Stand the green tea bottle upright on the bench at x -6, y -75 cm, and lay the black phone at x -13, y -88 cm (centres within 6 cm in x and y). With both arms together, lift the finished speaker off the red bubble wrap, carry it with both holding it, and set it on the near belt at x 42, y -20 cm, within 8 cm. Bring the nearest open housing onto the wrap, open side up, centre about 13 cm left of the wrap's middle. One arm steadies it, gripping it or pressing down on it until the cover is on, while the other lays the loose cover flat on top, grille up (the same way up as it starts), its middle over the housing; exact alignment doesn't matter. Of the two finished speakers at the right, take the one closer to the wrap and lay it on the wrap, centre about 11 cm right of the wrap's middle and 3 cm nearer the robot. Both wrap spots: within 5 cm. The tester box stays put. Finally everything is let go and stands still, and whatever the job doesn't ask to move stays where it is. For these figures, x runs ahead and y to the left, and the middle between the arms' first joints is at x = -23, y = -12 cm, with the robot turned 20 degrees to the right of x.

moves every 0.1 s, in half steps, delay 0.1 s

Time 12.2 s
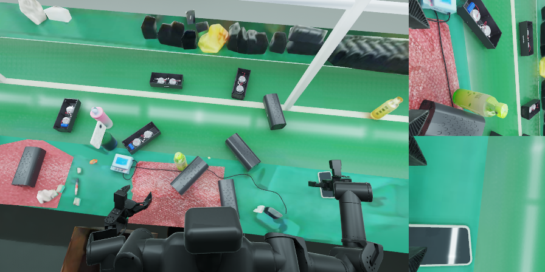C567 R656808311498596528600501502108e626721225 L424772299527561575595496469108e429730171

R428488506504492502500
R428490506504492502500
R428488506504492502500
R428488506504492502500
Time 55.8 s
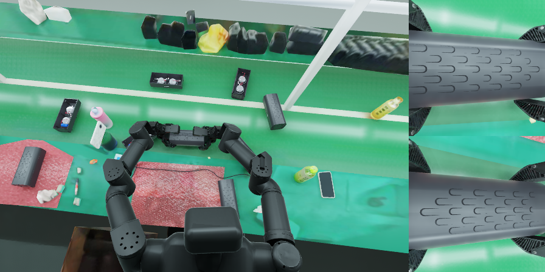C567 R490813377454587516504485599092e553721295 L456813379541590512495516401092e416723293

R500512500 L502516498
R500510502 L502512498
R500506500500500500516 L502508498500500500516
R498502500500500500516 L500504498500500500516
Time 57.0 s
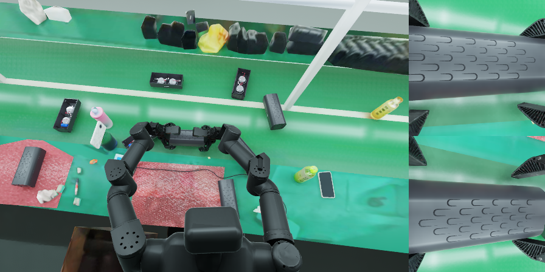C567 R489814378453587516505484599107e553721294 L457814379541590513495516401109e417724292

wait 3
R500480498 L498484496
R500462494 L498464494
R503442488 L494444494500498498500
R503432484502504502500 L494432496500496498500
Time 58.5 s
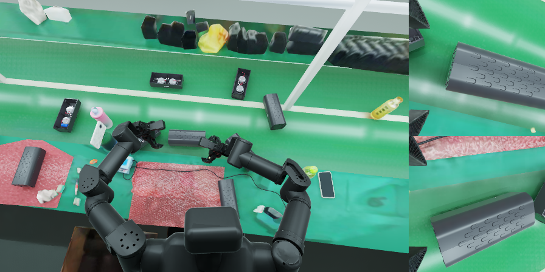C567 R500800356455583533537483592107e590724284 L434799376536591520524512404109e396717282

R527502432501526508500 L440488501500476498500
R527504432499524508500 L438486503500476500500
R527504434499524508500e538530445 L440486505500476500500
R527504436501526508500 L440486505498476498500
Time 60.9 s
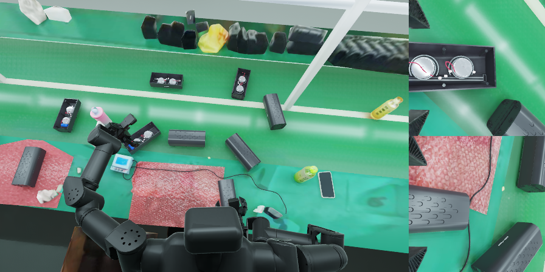C567 R532802290489573568598498518107e619732231 L400795375525592530564507423109e389715274

R509502489500504502500
R507502489500506502500
R505502488e499498518
R503502488500504500500e500498524
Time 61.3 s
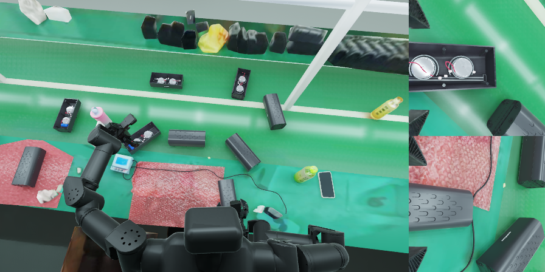C567 R533802287490572568599500515107e619731232 L400795375525592530564507423109e389715274

R504500496
R504500494502504500500
R502500496
R498502494
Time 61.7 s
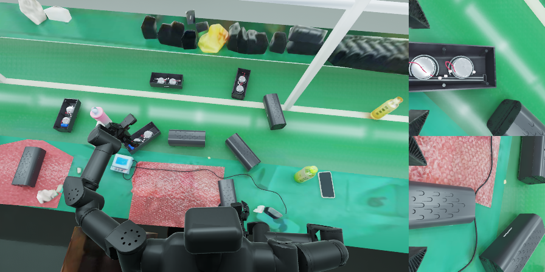C567 R534802285492572569599499512107e619731234 L400795375525592530564507423109e389715274

Re501498510
Re501498510
R496500504
hold
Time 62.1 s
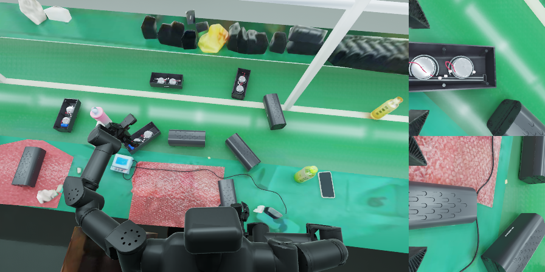C567 R534802285492572569599499512107e619731235 L400795375525592530564507423109e389715274

hold
hold
hold
hold
hold
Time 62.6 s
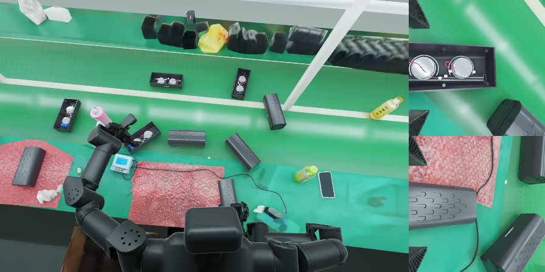C567 R534803285492572569599499512107e619732235 L400795375525592530564507423109e390715275

R498516502 L505518508500498500500
R494532504 L509538513
R492548507500498502500 L513558517500498500500
R490550507 L507562515
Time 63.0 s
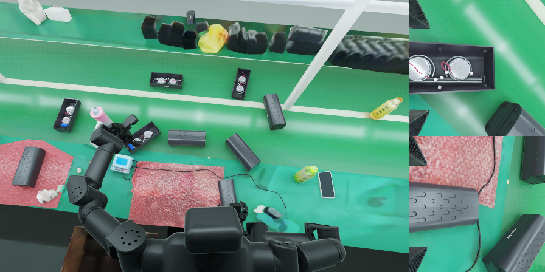C567 R533808287491572569599501512107e617733236 L402801378525592531565508424109e393718277

R498536504e487512515 L505546508
R496528504e489510519 L500536506
R499526510 L500534506
R499524508 L502534504
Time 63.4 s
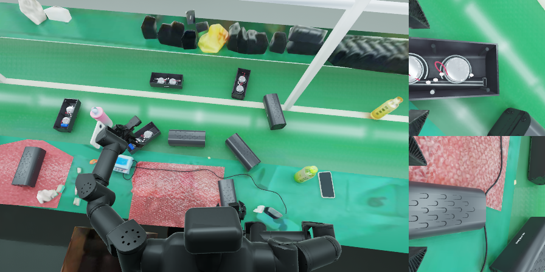C567 R532814287491572569599501512107e615736237 L403808380525592531565508424109e397721280

R500520506 L500528504
R500516504 L498522502
R500512504 L500516502
R498510502 L500512504
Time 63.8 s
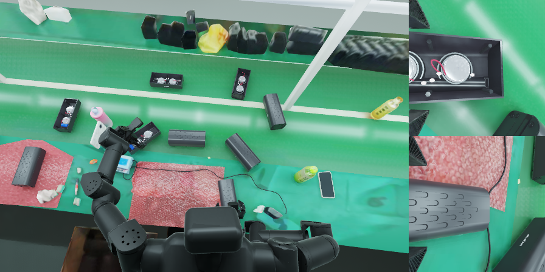C567 R532818289491572569599500513107e614737238 L403814380525592530565507424109e401723283

R498508502 L500512504
R500508502 L500510504
R500508502 L498508502
R500508502e497502512 L500508504
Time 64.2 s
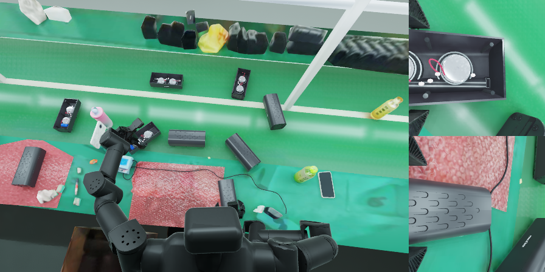C567 R532820289491572569599500513107e613738238 L403816381525592530565507424109e403724284

R500506502e497502512 L500508504
R500502502500500500465 L500504502502498500460
R500500500500500500465 L498500502502498500460
R500500500500500500470 L498500498500500500463
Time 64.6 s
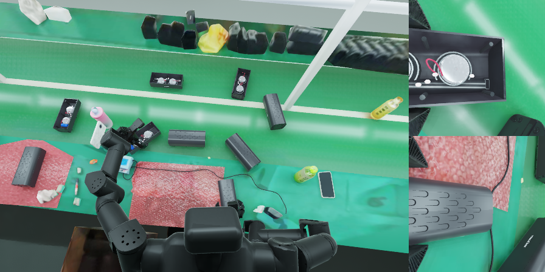C567 R532820289490572569599501512091e613738239 L403817381525592532566508425092e404724284

R502504500500500498482 L500502498498500500476
R502502500500500498482 L500502498498500500476
R502502500500500498482 L500502498500500500476
hold
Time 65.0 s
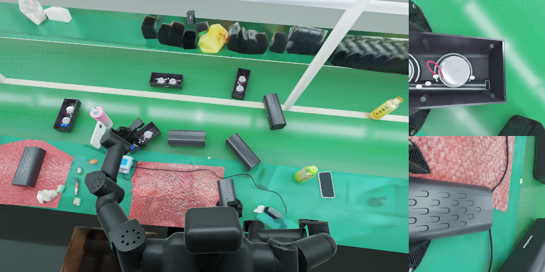C567 R532820290491572569599501512092e613738239 L403817381525592531565508425092e404724284

hold
hold
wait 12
R502494498 L500492500
R504486498 L500484500
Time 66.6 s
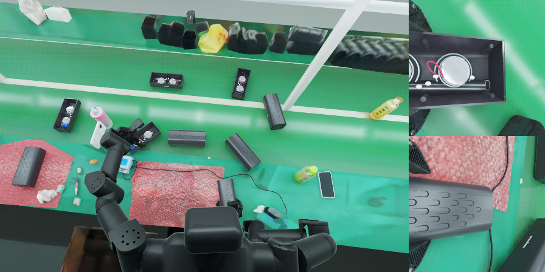C567 R532820289491572569599500512092e613738240 L403817381525592531565508425092e403724284

R502476500 L500474502
R500468504 L499462508
R498464504 L499454512
R498462504 L499450514
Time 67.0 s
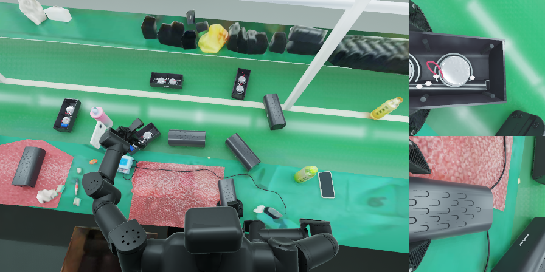C567 R532816289492572569599500512092e614736240 L403814379525592529566506425092e401723282

R498462504 L501450516
R498462504 L501450518
R498476504 L501462516
R498488504 L499474516
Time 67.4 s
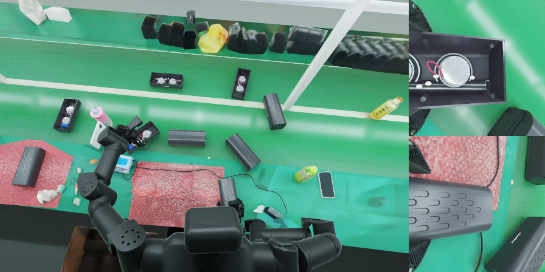C567 R532810289491572569599500513092e616734240 L403808379525592529565507425092e398721281

R500494504 L499482514
R498494504 L499484514
R498494504 L499484514
R498494504 L499482514
R498496502 L499486512
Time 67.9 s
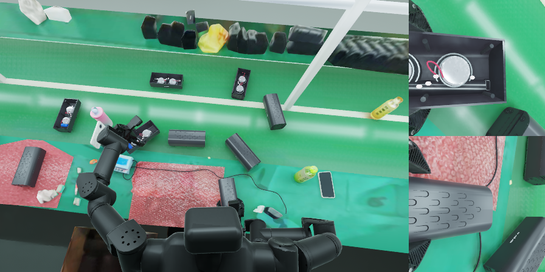C567 R532810289491572569599500513092e616734240 L403807380525592530565507425092e398721281

L499492508
L500496504
hold
hold
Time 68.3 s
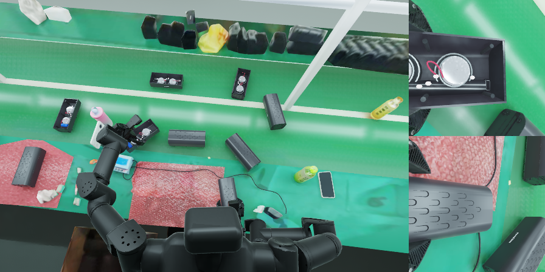C567 R532809289491572569599500512092e616734240 L403806381525592531565508425092e397720280

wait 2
L502480498
L502462494
L506450479500504500490
L511452463
L518470444500508500490
